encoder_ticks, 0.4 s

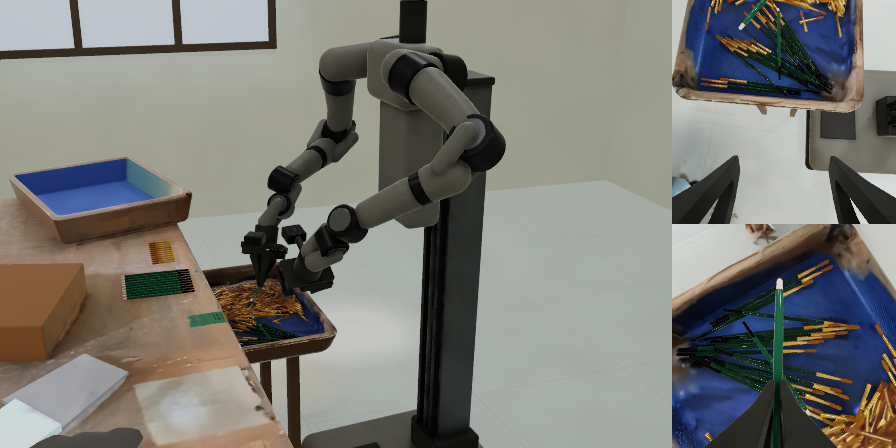R joints 11 46 -34 -127 -3 50 -24, 378 -69 -67, 28 42 -86, 84 -55 0, 4. L joints -11 75 -44 -120 9 7 -43, 359 151 1, 2 -61 -79, -100 -4 1, 59. Torso joints 680. Base. Camera 860 1615 716, -35 -87 -34, -93 37 0
2171,2566,1666,603,2017,2619,1778,4,1927,2896,1548,684,2145,2129,1564,59,680,0,0,2048

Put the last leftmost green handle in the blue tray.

2186,2556,1674,699,1989,2529,1765,0,1927,2896,1548,684,2145,2129,1564,60,680,0,0,2048
